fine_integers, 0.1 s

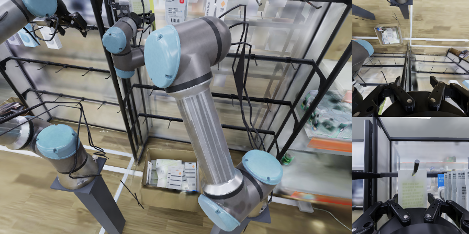R 572 174 1178, 100 -4 1, -4 -100 2, 88. L 370 395 1145, 48 1 -88, -1 100 1, 87. Camera -346 -122 1453, 71 11 -70, 15 -99 0
57156,17420,117838,21792,-211,22070,8760,36958,39538,114477,-81,26449,162,8700

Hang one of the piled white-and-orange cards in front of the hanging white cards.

56224,17421,117812,21819,-233,22063,8760,36959,39537,114476,-80,26449,163,8716
